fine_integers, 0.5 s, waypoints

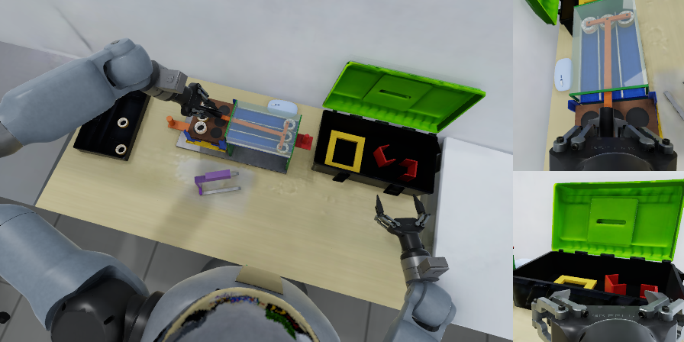R 419 -331 117, 93 27 -26, 28 -96 0, 103. L 510 237 175, 22 -46 -86, -96 4 -27, 21. Camera 124 8 948, 30 8 -95, 25 -97 0
41867,-33059,11663,-23445,-3297,-17948,10320,51019,23696,17542,19291,-21554,7617,2137

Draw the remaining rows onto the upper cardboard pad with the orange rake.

41867,-33059,11663,-23445,-3297,-17948,10320,50995,31673,17593,19489,-21425,7646,0
